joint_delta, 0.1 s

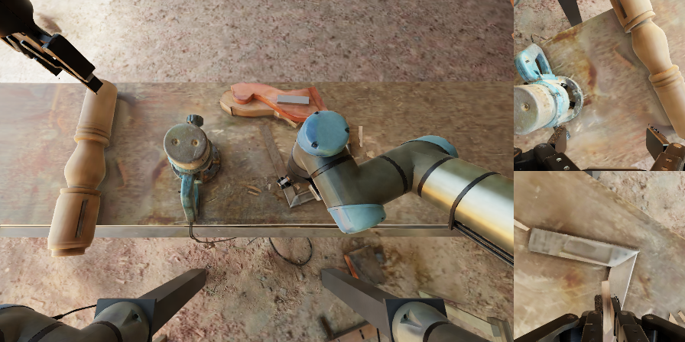R joints 114 -75 116 -131 -90 -8, 409 -76 57, 0 0 -100, -53 85 0, 11. L joints 71 -87 84 -87 -90 7, 529 363 348, -1 0 -100, 42 91 0, 84. Camera 258 32 669, 28 0 -96, 0 -100 0

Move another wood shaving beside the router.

R576529462510500576489 L500500500500500500499
